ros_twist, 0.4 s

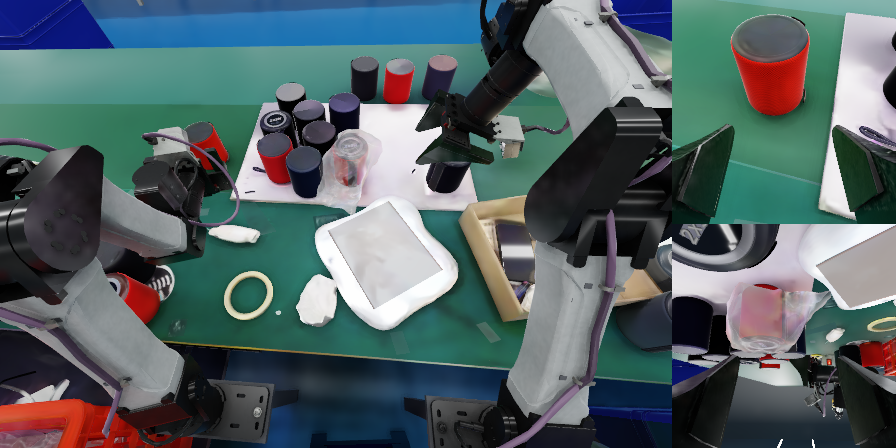R 455 -129 163, 2 37 -93, -100 8 1, 87. L 462 356 78, 96 24 -12, 24 -97 -1, 87. Camera 45 -6 546, 50 8 -86, 7 -100 -5

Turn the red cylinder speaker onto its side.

right_twist: {linear: {x: 0.000, y: 0.000, z: 0.000}, angular: {x: 0.00, y: 0.00, z: 0.00}}
right_gripper: {position: 0.087}
left_twist: {linear: {x: 0.001, y: -0.001, z: -0.025}, angular: {x: -0.01, y: 0.04, z: 0.00}}
left_gripper: {position: 0.087}
